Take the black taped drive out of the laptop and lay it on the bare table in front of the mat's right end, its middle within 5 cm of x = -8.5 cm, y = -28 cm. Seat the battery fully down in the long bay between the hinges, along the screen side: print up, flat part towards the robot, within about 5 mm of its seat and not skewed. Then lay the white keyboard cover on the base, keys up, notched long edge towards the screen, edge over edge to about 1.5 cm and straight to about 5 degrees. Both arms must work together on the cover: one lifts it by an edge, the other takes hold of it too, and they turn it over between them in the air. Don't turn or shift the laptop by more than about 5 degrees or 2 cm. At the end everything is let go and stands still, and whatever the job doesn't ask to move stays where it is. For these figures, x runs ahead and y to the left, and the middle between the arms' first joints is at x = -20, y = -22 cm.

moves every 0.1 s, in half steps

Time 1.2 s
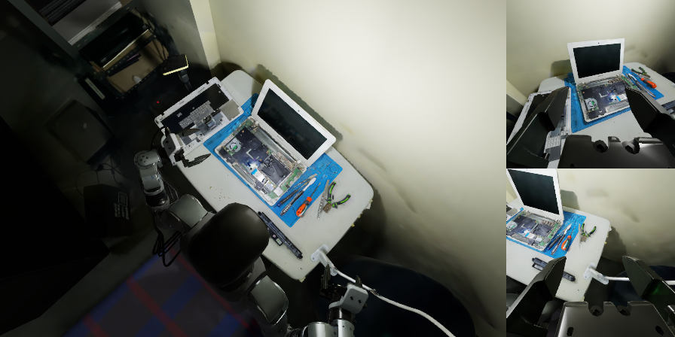C580 R564700216525560576593506464082e522694169 L464699310588524540541499409082e432709252

R504512504490494498460
R505522509482486495460
R508538512470478492471
R508546512465474489490
R505552511462470489500e519458482
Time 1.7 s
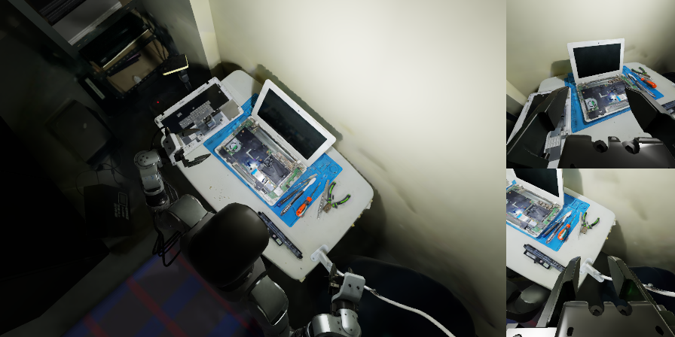C580 R565706218518572567597497477039e525691167 L464699310588524540541499409082e432709252

R503554511464468488500e520456483
R494554514468462492500
R491552517471460489500
R486552514473458489500
R483552511475456488500
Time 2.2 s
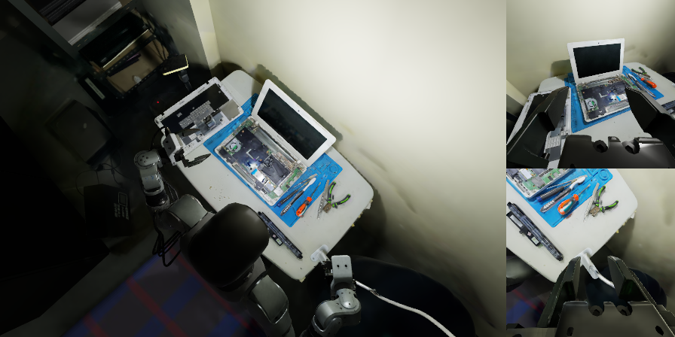C580 R563718220506586551599488508039e529684166 L464699310588524540541499409082e432709252

R478548512480454491500
R476544512485454493500
R471540511489456497500
R469538511493456498500
R466536508496458501500
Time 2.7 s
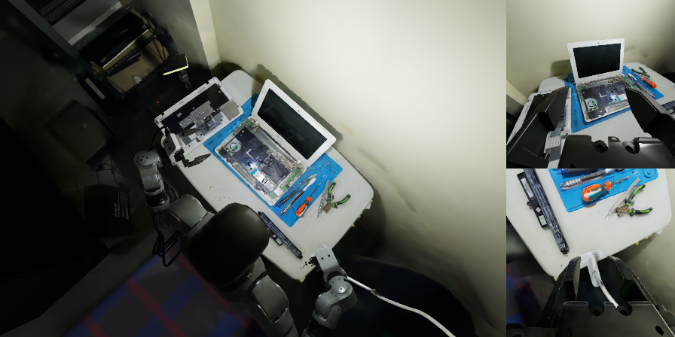C580 R556728222492590542590488541039e531682166 L464699310588524540541499409082e432709252

R463536505498462504500
R463536502500466508500
R460536499503470511500
R460536496504474516500
R458534493505476517500
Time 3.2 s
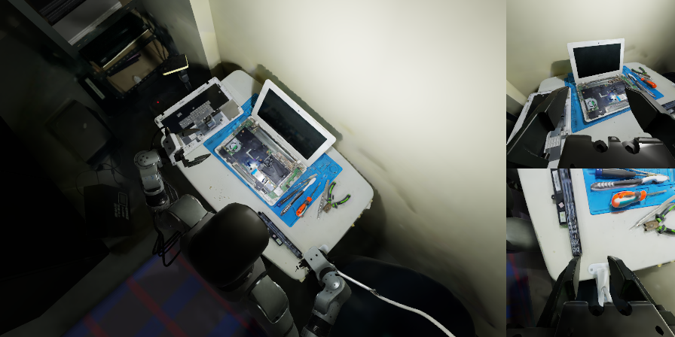C580 R548736222475588540580495560039e531684167 L464699310588524540541499409082e432709252

R456532492508480520500
R454532492509482521500
R461524493509486519500
R468518495508488514500
R482506498505494509500
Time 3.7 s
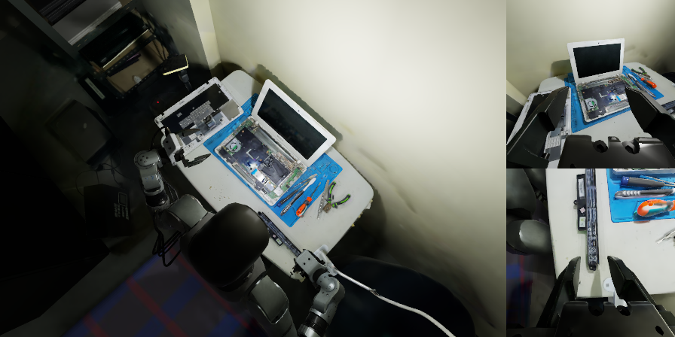C580 R540742220461582541574502568039e530687168 L464699310588524540541499409082e432709252

R491500503
R497496503
R498496504
R498496504
R497496503
R497496503
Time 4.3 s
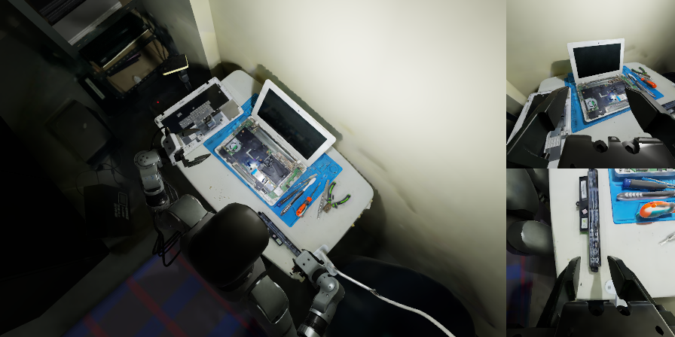C580 R539743220459581541573502568039e530687168 L464699310588524540541499409082e432709252

hold
hold
hold
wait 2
R494516511500498500500
R485532522
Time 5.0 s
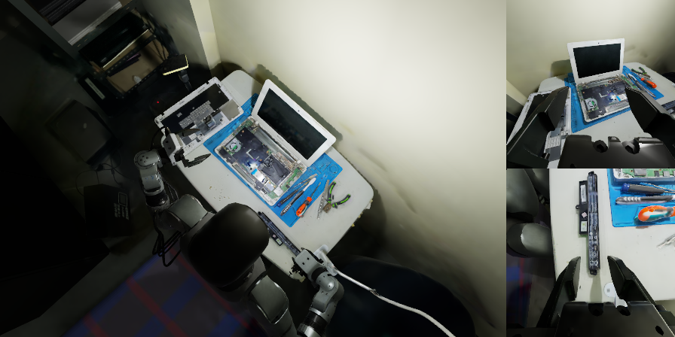C580 R538743222458580543572501569039e529688168 L464699310588524540541499409082e432709252

R483544522
R481544515496498498500
R486538511
R487536510
R493524504
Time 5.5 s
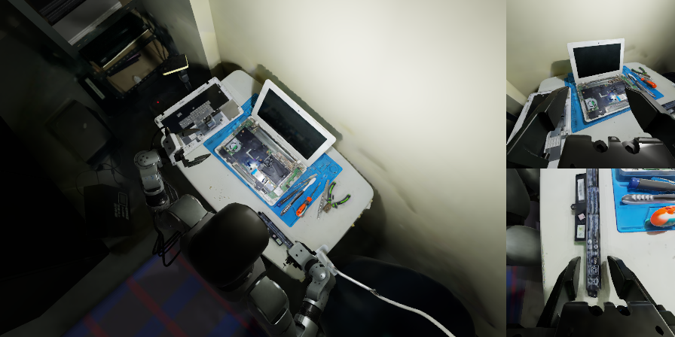C580 R535750226457580542572502570039e529694172 L464699310588524540541499409082e432709252

R496514498
R500506497
R500504497
R499504499
R499504499
hold
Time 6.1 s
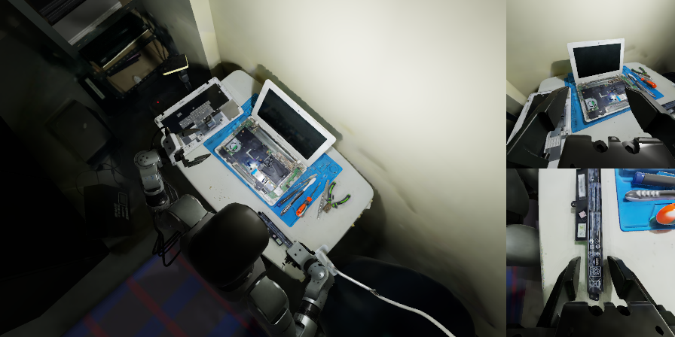C580 R534752226457581541572502570039e529694172 L464699310588524540541499409082e432709252

hold
hold
R501500501499500499462
R500500500500500500462
R500500500500500500477
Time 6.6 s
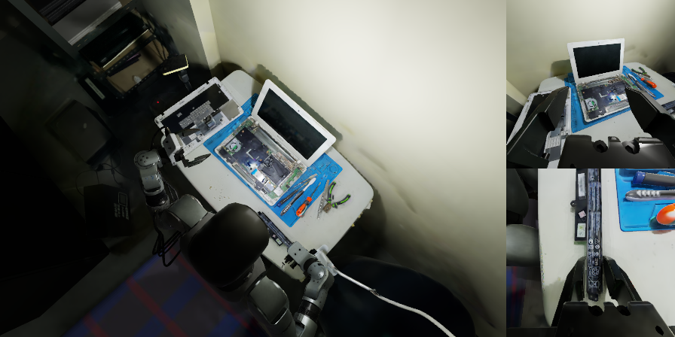C580 R534752226458581541572502570023e529694172 L464699310588524540541499409082e432709252

R500500500500500500478
R500500500500500500478
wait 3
R485500517
R470500532
R457500544
R454500547
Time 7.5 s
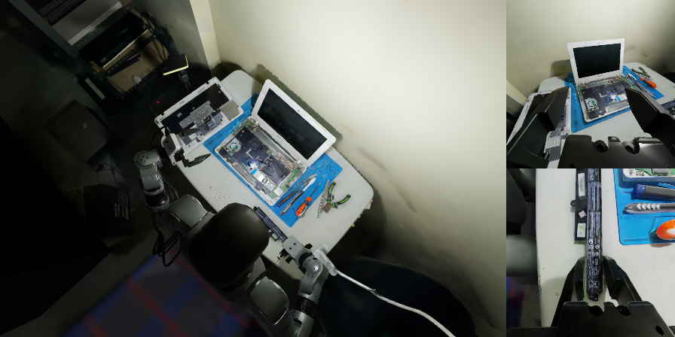C580 R529752232458581541572502570023e528697174 L464699310588524540541499409082e432709252

R452500548
R451500547
R449500548
R448500550
R446500551
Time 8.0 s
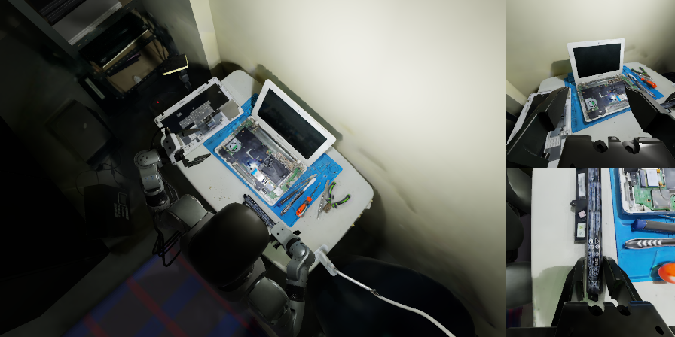C580 R521752242458581541572502569023e526703180 L464699310588524540541499409082e432709252

R445500550500500500490
R447500548
R448498547
R452498543
R457500536
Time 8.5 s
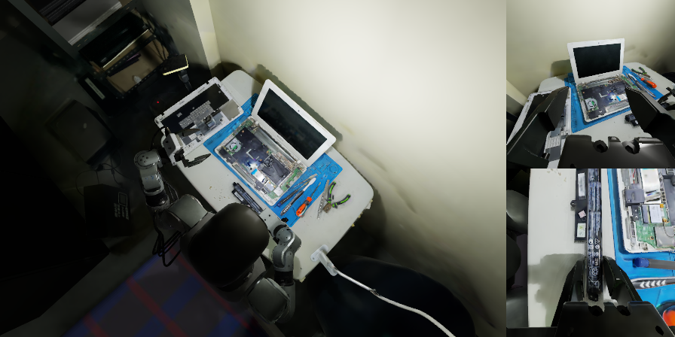C580 R510752253459581541572502569023e523709190 L464699310588524540541499409082e432709252

R463500530
R468500528
R477500516
R486500505
R490498501
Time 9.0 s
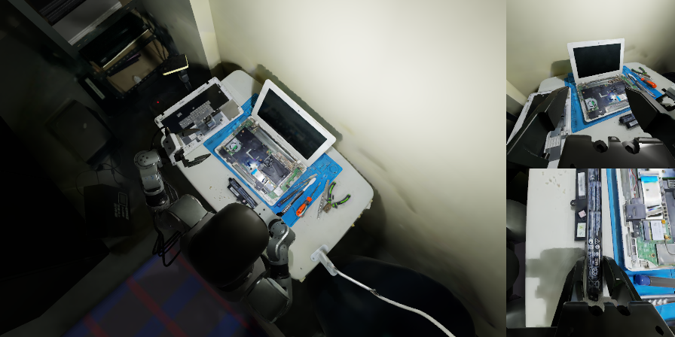C580 R506752257459581541572502569023e522711194 L464699310588524540541499409082e432709252

R491498503
R493498501
R493498501
R493498501
R493498501
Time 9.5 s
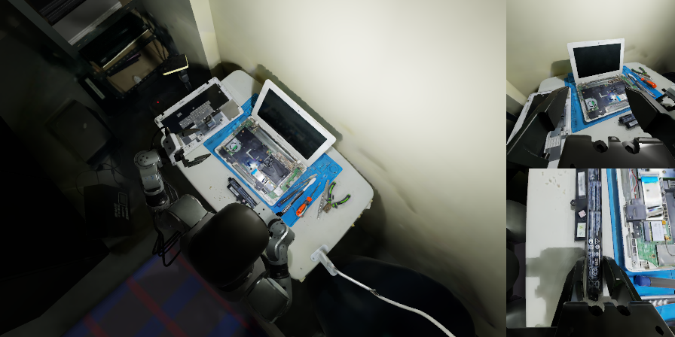C580 R506752258459582541572501569023e521711194 L464699310588524540541499409082e432709252

R496498501
hold
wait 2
R499500501500502500514
R499500501500502500512
R500500500500500500509
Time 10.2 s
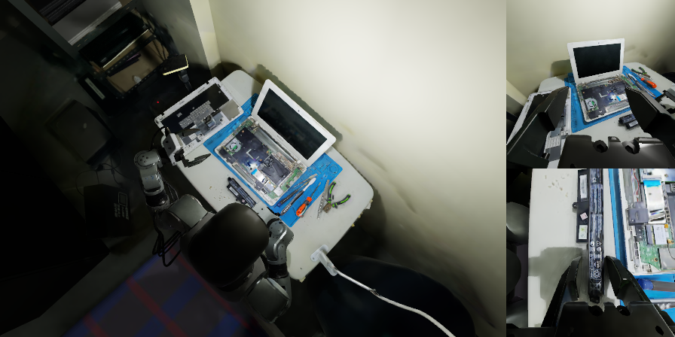C580 R505752258458581541572502569033e521711195 L464699310588524540541499409082e432709252

R504500499
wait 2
R503482500
R504464502
R506452503
R501448501
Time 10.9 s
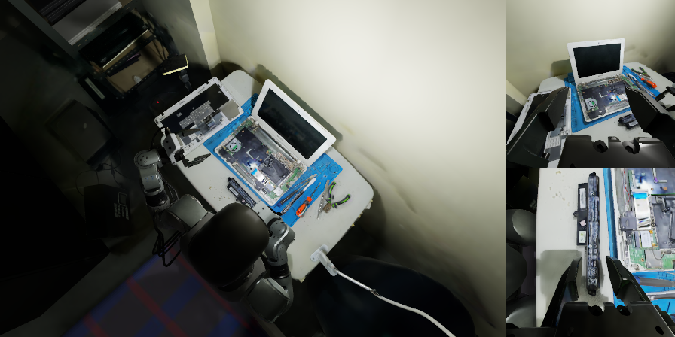C580 R505745258458581541572502569034e523711197 L464699310588524540541499409082e432709252

R511460520500504500500
R522470543501508501500
R532476563501512501500
R536476573500516503500
R532480574497516503500
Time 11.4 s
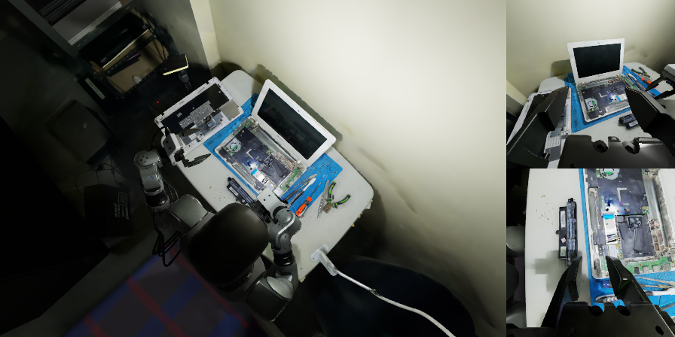C580 R510738269461580546575499566034e526711207 L464699310588524540541499409082e432709252

R531486573494516503500e524480577
R530498563492516500500e521476568
R527504557490516498500
R524512549489516497500
R527514546489514494500
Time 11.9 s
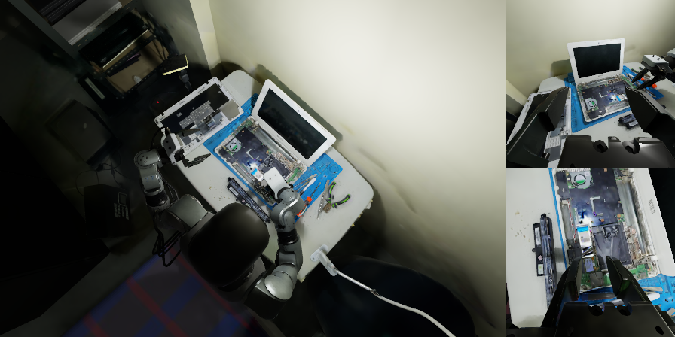C580 R516736285467583546582500557034e529706223 L464699310588524540541499409082e432709252

R527520537487514493500
R527520535488512490500
R526522530488510490500
R525522529490508490500
R521522525490506493500
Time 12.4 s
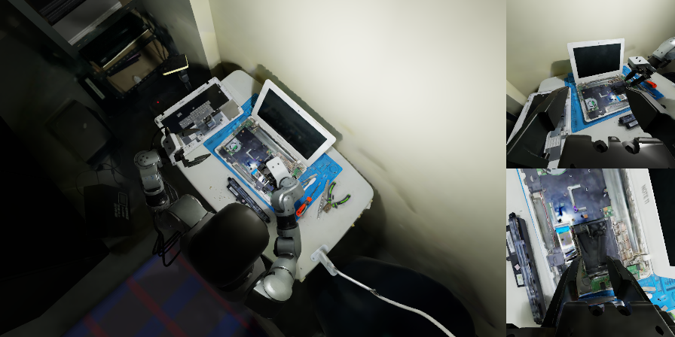C580 R520741291477589540586500551034e528702231 L464699310588524540541499409082e432709252

R519522523492504494500
R515520522493502498500
R511520520493502501500
R507516516
R504510513
